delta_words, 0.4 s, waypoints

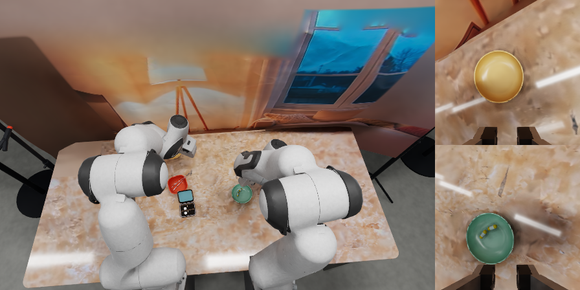R 155 1118 465, -21 97 -11, 89 24 40, 19. L -226 1115 627, -23 97 8, 92 24 -31, 16. Camera 1235, -1 86 51, 100 2 0

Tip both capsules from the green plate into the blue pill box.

R left 9 down 67 away 6 tipnear 1 ccw 2 tipleft 2 open 1 L left 55 up 79 near 86 tipnear 1 ccw 9 tipright 6 open 1
